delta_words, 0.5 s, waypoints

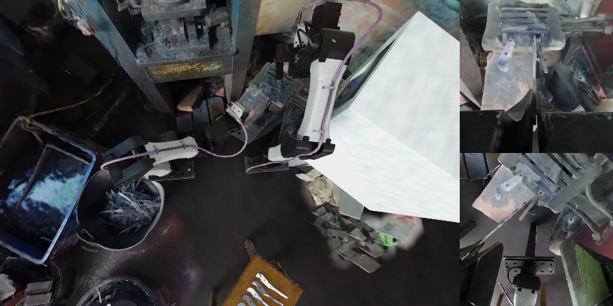R 238 585 377, -6 90 43, 100 2 9, 87. L 101 717 286, 69 13 71, 72 -14 -68, 3. Camera 1335, 5 98 17, 100 -5 0

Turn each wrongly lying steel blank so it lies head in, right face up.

R right 0 L left 8 down 4 away 6 tipnear 41 ccw 16 tipright 53 close 3
